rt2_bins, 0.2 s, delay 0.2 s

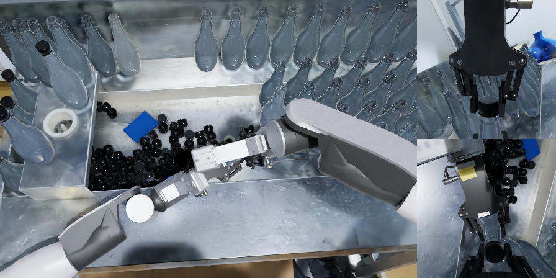R 433 -100 252, 34 17 -93, 92 16 36, 29. L 454 -91 189, 50 -86 -9, -82 -44 -37, 36. Camera 101 0 983, 44 -3 -90, -7 -100 0

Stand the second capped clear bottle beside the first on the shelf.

0 128 128 128 134 130 112 163 128 128 128 128 128 128 255
